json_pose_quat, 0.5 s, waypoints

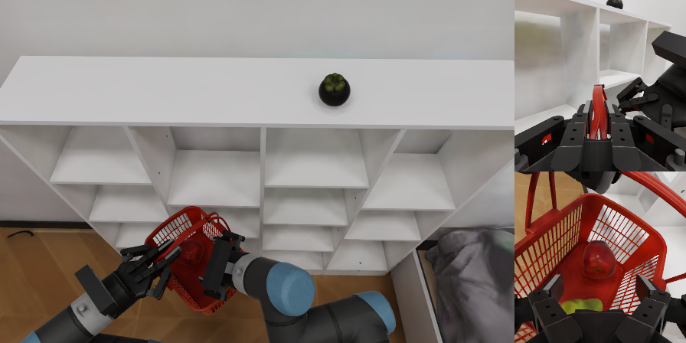R 387 117 220, 40 60 -70, 92 -27 29, 79. L 378 190 302, 71 -70 -6, -70 -71 0, 15. Camera 142 3 971, 55 1 -84, 1 -100 0
{"right": {"position": [0.387, 0.117, 0.220], "rotation": [0.108, -0.703, -0.596, -0.373], "gripper": 0.079}, "left": {"position": [0.378, 0.190, 0.302], "rotation": [0.263, 0.673, -0.276, 0.634], "gripper": 0.015}}

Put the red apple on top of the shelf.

{"right": {"position": [0.417, 0.168, 0.150], "rotation": [0.119, -0.637, -0.663, -0.375]}, "left": {"position": [0.378, 0.189, 0.302], "gripper": 0.000}}
